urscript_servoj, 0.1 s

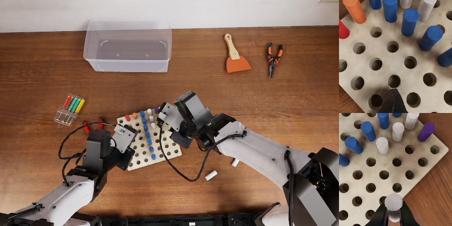R joints 37 97 53 -18 -9 -22, 296 2 73, 28 40 -87, 86 -51 4, 12. L joints -12 76 14 12 13 17, 261 153 29, 54 -36 -76, -55 -84 1, 0. Camera 68 29 794, 37 -2 -93, -3 -100 1
servoj([0.6406, 1.6896, 0.9303, -0.3184, -0.1521, -0.3766]) # right
rq_move(223) # right
servoj([-0.2109, 1.3278, 0.2487, 0.2046, 0.2355, 0.2917]) # left
rq_move(255) # left

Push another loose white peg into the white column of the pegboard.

servoj([0.6430, 1.6664, 0.7008, 0.1556, -0.2813, -0.2945]) # right
rq_move(255) # right
servoj([-0.2070, 1.3393, 0.2393, 0.1862, 0.2273, 0.3002]) # left
